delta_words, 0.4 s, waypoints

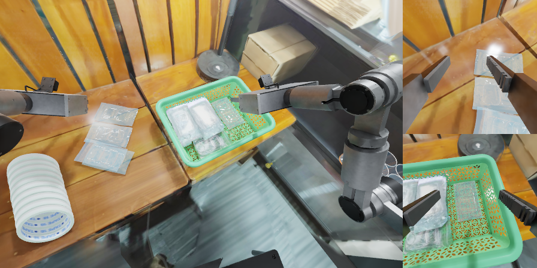R 187 417 370, -23 75 62, 94 0 34, 81. L -301 454 334, 0 77 64, 100 0 0, 50. Camera 559, 11 87 49, 99 -12 0

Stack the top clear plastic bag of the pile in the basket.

R left 25 down 4 near 4 ccw 4 close 1 L right 0
